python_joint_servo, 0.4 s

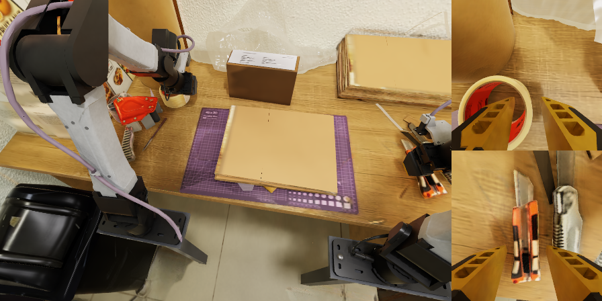R joints -31 100 47 -32 -3 -44, 247 -397 21, 12 1 -99, 23 -97 1, 58. L joints 3 112 59 -4 1 0, 444 283 43, 54 2 -84, 4 -100 0, 37. Camera -88 -7 581, 49 17 -85, 18 -98 -9
right.servo_j([-0.545, 1.738, 0.813, -0.553, -0.061, -0.771])
right.gripper.move(0.058)
left.servo_j([0.052, 1.961, 1.025, -0.066, 0.010, 0.004])
left.gripper.move(0.037)

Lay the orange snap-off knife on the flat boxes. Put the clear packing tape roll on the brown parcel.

right.servo_j([-0.544, 1.785, 0.810, -0.541, -0.060, -0.770])
left.servo_j([0.052, 1.980, 1.017, -0.049, 0.010, 0.004])
left.gripper.move(0.036)
